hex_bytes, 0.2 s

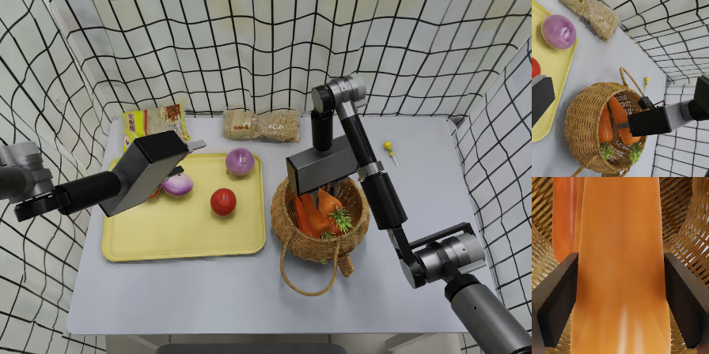R 140 856 419, 13 96 -24, 91 -2 41, 37. L -145 630 397, 48 61 64, 62 -74 24, 72. Camera 981, 0 87 49, 100 0 0

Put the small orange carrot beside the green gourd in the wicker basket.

8037F880F800800800BC780080080080080080021B
